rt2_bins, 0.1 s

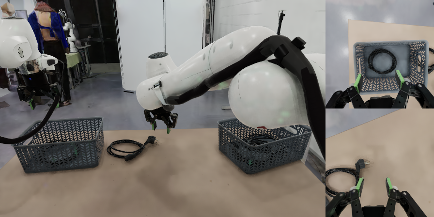R 701 -67 105, 29 -1 -96, -37 -93 -10, 55. L 687 395 224, 23 4 -97, 14 -99 0, 80. Camera -131 -74 535, 93 0 -37, -1 -100 -3

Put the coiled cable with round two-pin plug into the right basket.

0 122 147 121 130 129 124 83 128 128 128 128 128 128 0
